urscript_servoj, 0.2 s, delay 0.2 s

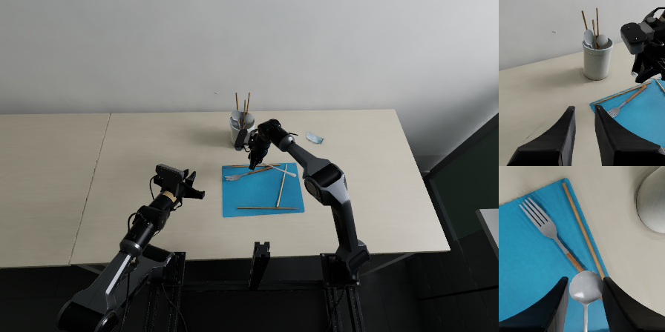R joints 35 129 -110 5 65 -39, 398 -3 110, 11 18 -98, 94 -34 5, 31. L joints -20 42 -23 -3 11 4, 247 214 246, 86 -31 -42, -34 -94 0, 18. Camera -188 39 1046, 51 -2 -86, 0 -100 2
servoj([0.6033, 2.2476, -1.9285, 0.0916, 1.1325, -0.6725]) # right
rq_move(176) # right
servoj([-0.3479, 0.7393, -0.3974, -0.0521, 0.1847, 0.0612]) # left
rq_move(208) # left

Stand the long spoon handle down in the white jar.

servoj([0.5906, 2.1229, -1.8687, 0.0772, 0.8947, -0.4930]) # right
rq_move(255) # right
rq_move(207) # left
